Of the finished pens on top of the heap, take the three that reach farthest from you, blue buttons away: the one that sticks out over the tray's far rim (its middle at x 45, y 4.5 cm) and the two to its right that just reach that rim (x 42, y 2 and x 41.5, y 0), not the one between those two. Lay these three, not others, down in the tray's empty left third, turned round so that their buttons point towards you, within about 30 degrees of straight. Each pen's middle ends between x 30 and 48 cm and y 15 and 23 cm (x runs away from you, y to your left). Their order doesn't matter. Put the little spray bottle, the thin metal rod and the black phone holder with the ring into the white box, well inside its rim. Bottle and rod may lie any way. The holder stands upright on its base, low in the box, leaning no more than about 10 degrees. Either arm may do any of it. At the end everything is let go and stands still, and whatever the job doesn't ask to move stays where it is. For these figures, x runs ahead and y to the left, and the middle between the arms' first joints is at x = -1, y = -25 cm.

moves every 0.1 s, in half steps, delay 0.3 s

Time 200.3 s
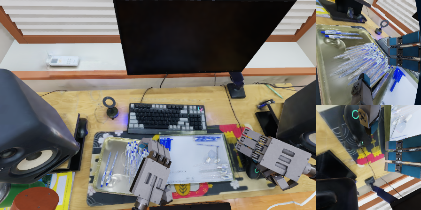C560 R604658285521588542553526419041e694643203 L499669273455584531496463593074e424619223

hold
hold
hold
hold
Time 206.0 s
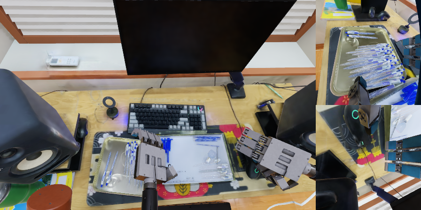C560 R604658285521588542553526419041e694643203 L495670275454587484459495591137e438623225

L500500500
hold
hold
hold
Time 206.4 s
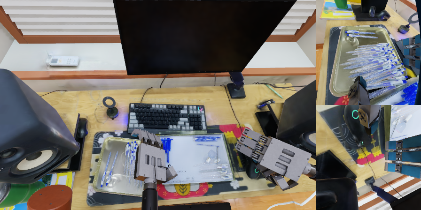C560 R604658285521588542553526419041e694643203 L495671275454587484459495591137e438624225

hold
L498500502500502500500
L500500504500504500494
L500500504502504502494
L500500502502502500493
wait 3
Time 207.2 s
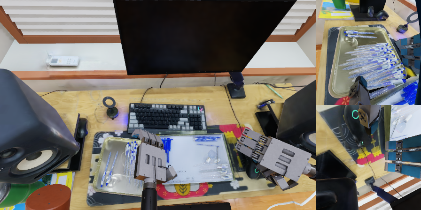C560 R604658285521588542553526419041e694643203 L495671275453587486461494592131e437623225

hold
hold
hold
hold
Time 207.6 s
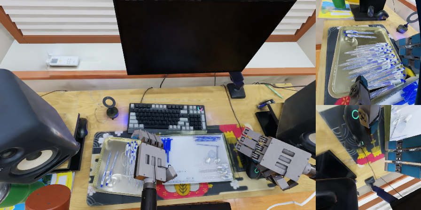C560 R604658285521588542553526419041e694643203 L495671275453587486461494592126e437623225

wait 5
L500500502500500500495
L500500502500500500495
hold
hold
hold
hold
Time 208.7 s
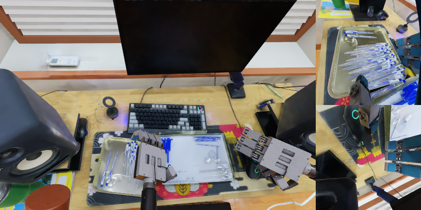C560 R604658285521588542553526419041e694643203 L495671275453587486461494592121e437623225

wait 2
L500498500504500502500
L500498500506500502500
L500498498506500500500
L500496498508500500500
L500498500508500502500
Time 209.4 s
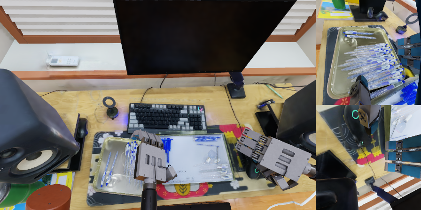C560 R604658285521588542553526419041e694643203 L495671276453587487461492592121e437623225

L500498500
hold
hold
hold
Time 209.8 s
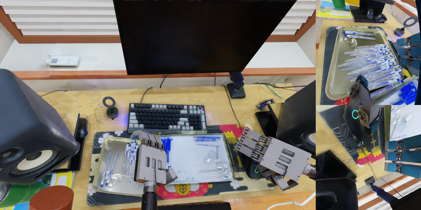C560 R604658285521588542553526419041e694643203 L495670275452588492461488591121e437624224

L502496500500502500505
L502492498502504500505
L496490500503502486510
L492490500499498472509
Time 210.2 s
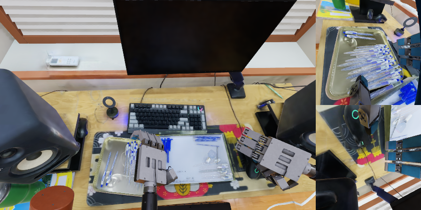C560 R604658285521588542553526419041e694643203 L495670275452587492462487591122e437624224

L490496500499498470508
L492502502501500470505
L492504500501500472500
L492504498501500476500
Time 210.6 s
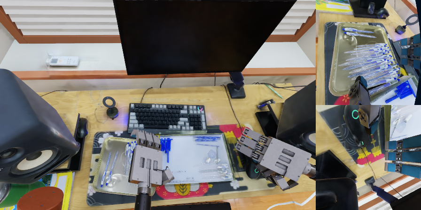C560 R604658285521588542553526419041e694643203 L495669275462592492461492592130e432623223

L494502500501500488500e476486499
L494500500e496490508
L500498500
hold
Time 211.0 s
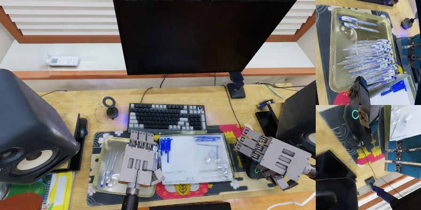C560 R604658285521588542553526419041e694643203 L494669275485599493460500592133e421621219

hold
L500500502
L500502504
L500502506
L500500506502502500500
L500500506
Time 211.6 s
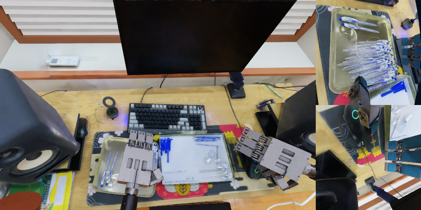C560 R604658285521588542553526419041e694643203 L494669275485599493460500592133e421620220

L500502504
L500502502
L500502502e502490510
L500504502e503490512
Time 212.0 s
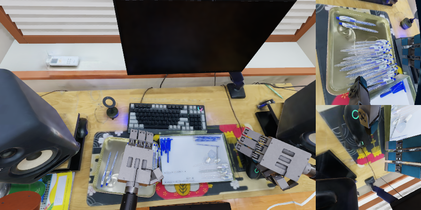C560 R604658285521588542553526419041e694643203 L494669276485599494461499592134e421619221

L500504502
L500504500
hold
L500504500
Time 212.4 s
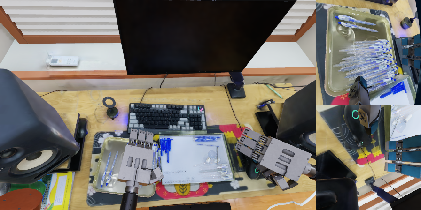C560 R604658285521588542553526419041e694643203 L494670276485599494461499592134e421618222

L500504500
L500504500
L500504500
L500504500
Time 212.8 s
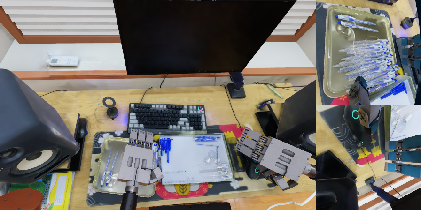C560 R604658285521588542553526419041e694643203 L494671276485599494461499592134e421618222

L500504500
hold
Le504494508
Le504494508
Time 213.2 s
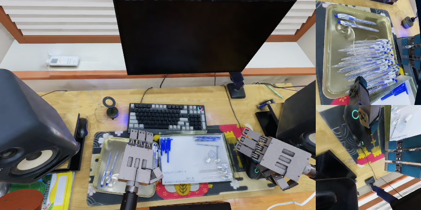C560 R604658285521588542553526419041e694643203 L494671277485599494461499592134e421619222

hold
hold
hold
hold
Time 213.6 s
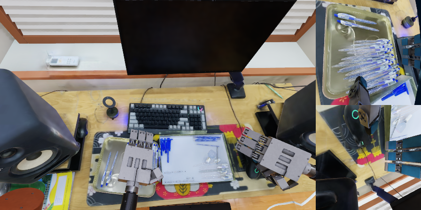C560 R604658285521588542553526419041e694643203 L494672276485599494461499592134e421618222

hold
hold
L500502500
L500502500504500500500
L500504500
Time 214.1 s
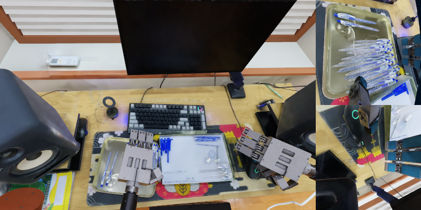C560 R604658285521588542553526419041e694643203 L494672276485599494461499592134e421618223

L500506498
hold
hold
hold
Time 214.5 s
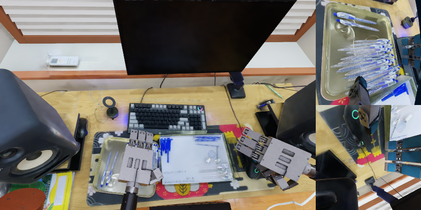C560 R604658285521588542553526419041e694643203 L494672277485599496461498592134e422618222

hold
hold
hold
hold
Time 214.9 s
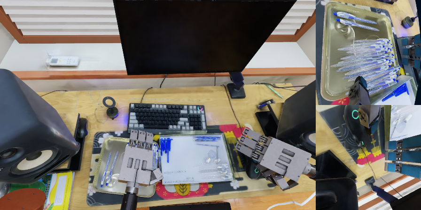C560 R604658285521588542553526419041e694643203 L494672276485599496461498592134e422618222

hold
hold
hold
hold
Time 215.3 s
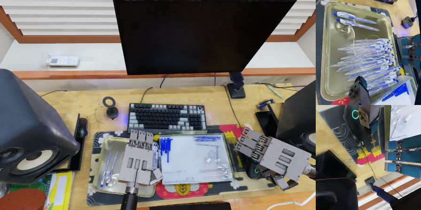C560 R604658285521588542553526419041e694643203 L494672276485599496461498592134e422618222

L500500502
L500500504
L500500504502500500500
L500500500
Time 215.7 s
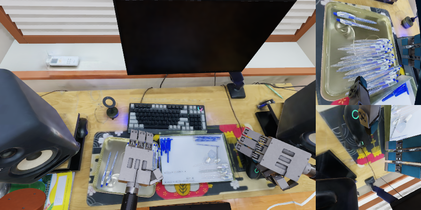C560 R604658285521588542553526419041e694643203 L494672276485599496461498592134e422618222

L500500500
L500498500
L498496500
hold
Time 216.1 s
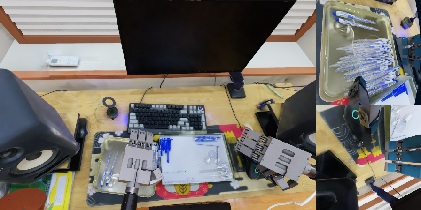C560 R604658285521588542553526419041e694643203 L494672277485599497461497592134e422619222

hold
hold
hold
L500500502
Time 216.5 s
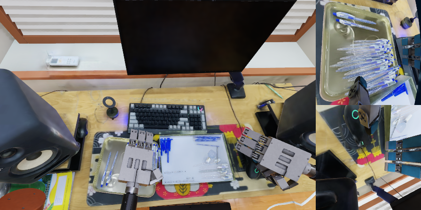C560 R604658285521588542553526419041e694643203 L494672277485599497461497592134e421618222

L500500504
L500500504
L500498506
L502498506
L502498506
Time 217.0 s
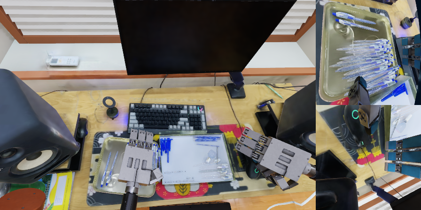C560 R604658285521588542553526419041e694643203 L494672277485599497461497592134e422618222

L500500500
L500500500
hold
hold
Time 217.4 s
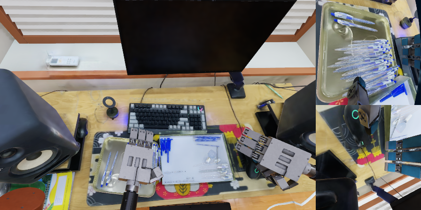C560 R604658285521588542553526419041e694643203 L494672278484599497461497592136e422618223

L498500498
L496500496
L496500496
hold
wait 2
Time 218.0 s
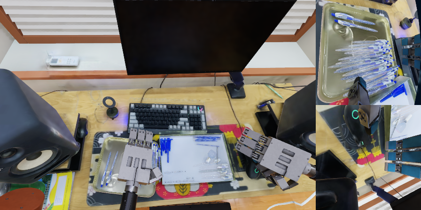C560 R604658285521588542553526419041e694643203 L493672278485599497461497592135e421618222

hold
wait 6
L500506502
L500506504
L498502504
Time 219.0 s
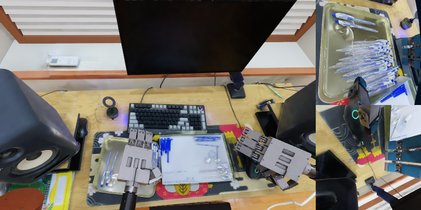C560 R604658285521588542553526419041e694643203 L493672277485599497461497592135e421618222

L498500504
L498500504
L498498506
L498498506
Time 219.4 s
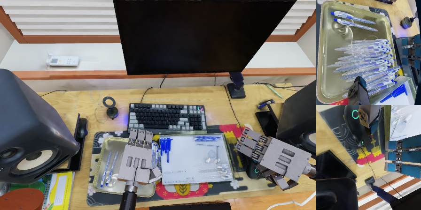C560 R604658285521588542553526419041e694643203 L493672278485599497461497592135e421618222

L500498506
hold
L500500504
L500500504
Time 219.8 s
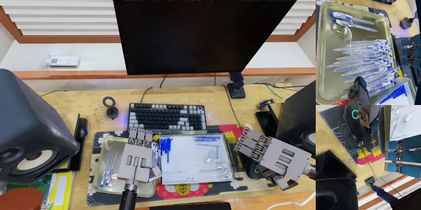C560 R604658285521588542553526419041e694643203 L493672279485599497461497592135e421617223

hold
L498500504
L498500506
L500498504
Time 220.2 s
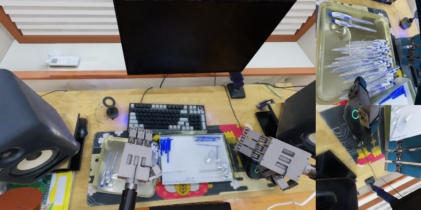C560 R604658285521588542553526419041e694643203 L493672280485599497461497592135e421617223

L500498502e504492510
L500500504e504492510
L500498504
L500498504
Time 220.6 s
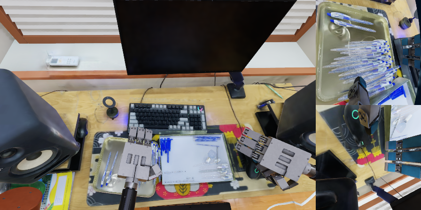C560 R604658285521588542553526419041e694643203 L493672280485599497461497592135e421617223

L500500506
L500500504
hold
hold
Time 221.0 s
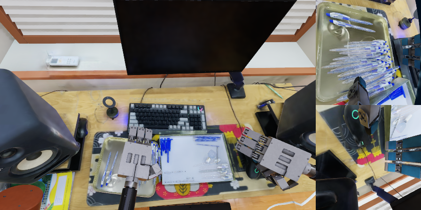C560 R604658285521588542553526419041e694643203 L493672281485599497461497592135e421616224

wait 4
L500498498
L498498498
hold
hold
hold
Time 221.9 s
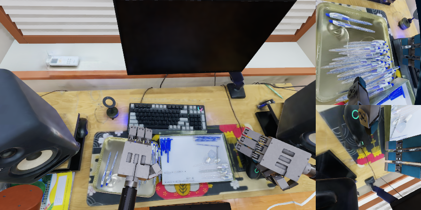C560 R604658285521588542553526419041e694643203 L493672281485599497461497592135e421616224

hold
hold
L502498500500500508500
L504498500501498516500
L506496500501498518500
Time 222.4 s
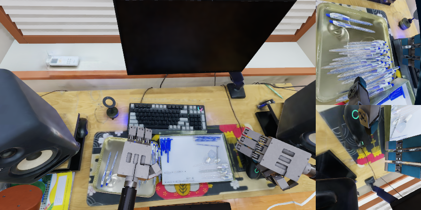C560 R604658285521588542553526419041e694643203 L492672281485599497461497592135e421616224

L504496500499498518500
L502498502500498510500
L504498504500500504500
L500498504
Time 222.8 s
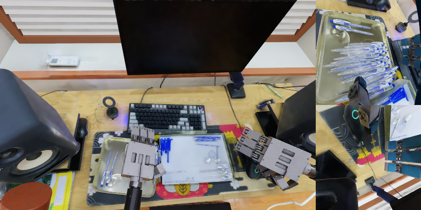C560 R604658285521588542553526419041e694643203 L493671281475597497461492592135e425617226

L500498504
L500498504502500500500
L500498504
L500500504
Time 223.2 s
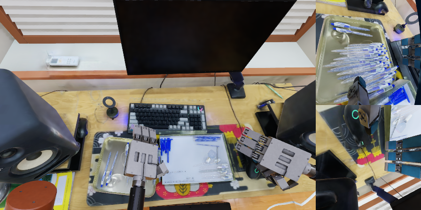C560 R604658285521588542553526419041e694643203 L493671282469595497461491591135e428617227

hold
L500500504502500500500
L500498506
L500498504
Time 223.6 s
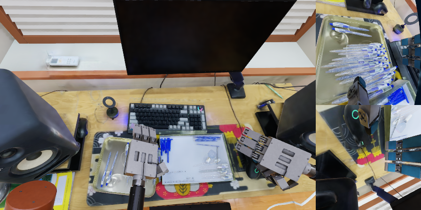C560 R604658285521588542553526419041e694643203 L493670282469595498461490591136e428617227

L500498504
L500500504502500500500
L500500504
L500500504
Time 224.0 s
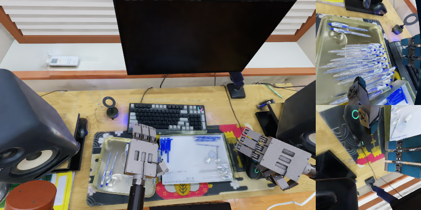C560 R604658285521588542553526419041e694643203 L493670283469595498461489591135e428617227

L502498504
hold
L500502502
hold
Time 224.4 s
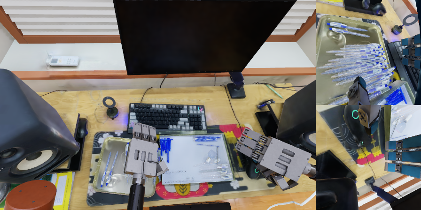C560 R604658285521588542553526419041e694643203 L493670284469595499461488591135e428617227

hold
hold
hold
hold
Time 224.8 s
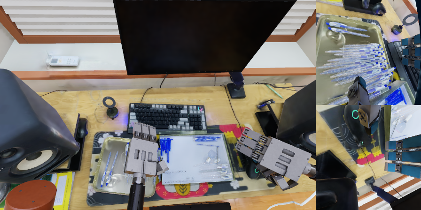C560 R604658285521588542553526419041e694643203 L493670284469595499461488591135e428616228

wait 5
L500496498
L498490496
L505488488490498490500
L513486481483498477500
L511486480479498475500
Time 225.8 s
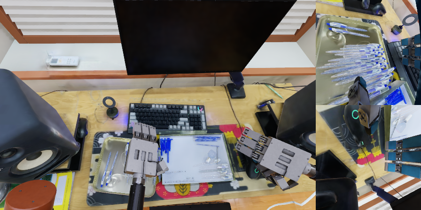C560 R604658285521588542553526419041e694643203 L493670284469595499461488591135e428616228

L505490482477498475500
L503494488485498479500
L500496492489498485500
L500498496494498492500
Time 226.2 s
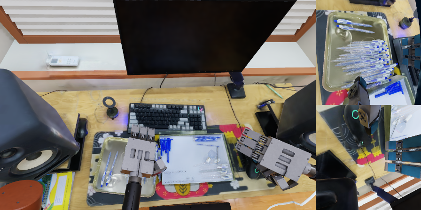C560 R604658285521588542553526419041e694643203 L495667280485598485459507591135e423614227

hold
hold
hold
hold
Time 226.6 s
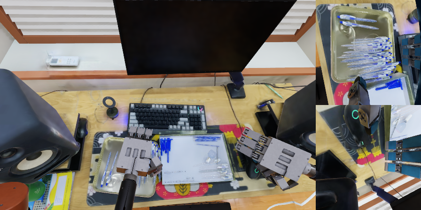C560 R604658285521588542553526419041e694643203 L496666278494598479459517590135e419612226

L500502500
L500504500
L500504500
L500504500
L500506498
L500506498
hold
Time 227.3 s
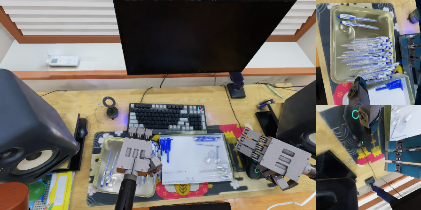C560 R604658285521588542553526419041e694643203 L495667278494598479459517590135e419612226

L502504500
L502504500
L500504500
L500504500
